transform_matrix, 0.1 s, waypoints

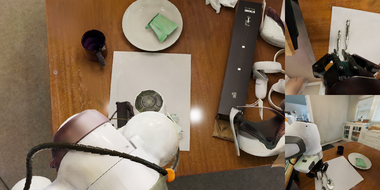R 318 -240 67, 1 -6 -100, 100 7 0, 29. Camera 15 -216 1390, 31 1 -95, 4 -100 0
matrix: -0.073 0.997 0.005 0.318 0.995 0.073 -0.063 -0.240 -0.063 0.001 -0.998 0.067; gripper: 0.029

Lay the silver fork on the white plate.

matrix: -0.084 0.996 0.008 0.319 0.994 0.084 -0.066 -0.243 -0.066 0.002 -0.998 0.036
